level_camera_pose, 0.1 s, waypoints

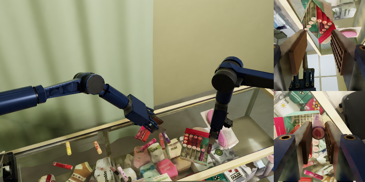R 272 761 606, 0 100 -2, -33 -2 -94, 16. L 76 719 636, 65 74 14, -15 -6 99, 29. Camera 936, -1 65 76, 100 2 0
R568690402500600498467498406016 L519680409565574514485494599029

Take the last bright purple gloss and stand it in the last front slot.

R568693401500600498466498406009 L519680409565575514485495599030
